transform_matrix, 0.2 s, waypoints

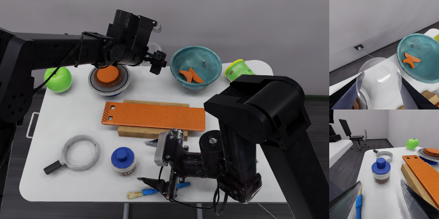R 222 24 59, 17 95 -27, 98 -17 1, 87. L 535 27 92, 58 -36 -73, -50 -86 3, 71. Camera -33 -27 708, 53 1 -85, 0 -100 -1
right matrix: 0.041 0.985 0.170 0.222 0.265 -0.174 0.948 0.024 0.963 0.006 -0.268 0.059; gripper: 0.087
left matrix: 0.642 -0.503 0.579 0.535 -0.349 -0.864 -0.363 0.027 0.682 0.031 -0.730 0.092; gripper: 0.071

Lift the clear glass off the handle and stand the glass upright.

right matrix: 0.042 0.985 0.169 0.222 0.266 -0.174 0.948 0.024 0.963 0.005 -0.269 0.059
left matrix: 0.645 -0.500 0.578 0.535 -0.350 -0.866 -0.357 0.028 0.679 0.028 -0.734 0.088; gripper: 0.058
